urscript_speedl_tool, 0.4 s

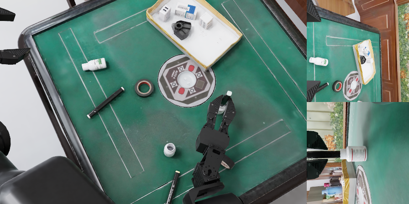R 211 865 292, 36 26 90, -93 0 37, 19. L -333 714 432, 71 59 38, 46 3 -89, 108. Camera 968, 0 95 32, 100 0 0

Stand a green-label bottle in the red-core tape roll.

speedl(in_tool([-0.020, 0.001, -0.034, 0.00, 0.00, 0.00]), a=5) # right
rq_move(146) # right
speedl(in_tool([0.000, 0.000, 0.000, 0.00, 0.00, 0.00]), a=5) # left
rq_move(0) # left
